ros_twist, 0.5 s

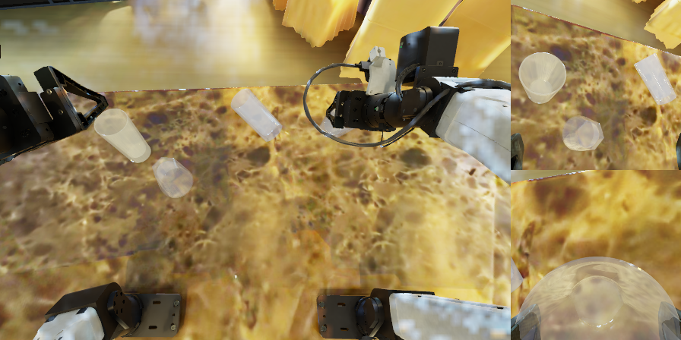R 389 -204 116, 54 22 -81, 8 -97 -21, 76. L 261 239 279, 68 -17 -71, 14 -92 36, 98. Camera 68 -8 544, 40 0 -92, 1 -100 1

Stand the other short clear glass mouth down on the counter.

right_twist: {linear: {x: -0.038, y: 0.081, z: 0.045}, angular: {x: 0.68, y: -0.17, z: -0.14}}
right_gripper: {position: 0.070}
left_twist: {linear: {x: -0.002, y: -0.059, z: -0.026}, angular: {x: -0.63, y: -0.35, z: 0.00}}
left_gripper: {position: 0.098}
